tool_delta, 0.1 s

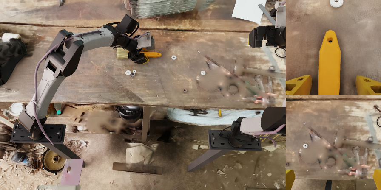R 441 699 514, 0 88 48, 100 0 0, 94. L 37 997 644, 70 72 -1, -3 1 -100, 51. Camera 1011, 2 92 40, 100 -2 0

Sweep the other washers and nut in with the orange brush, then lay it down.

R500500500500500500500 L488506507498497498501
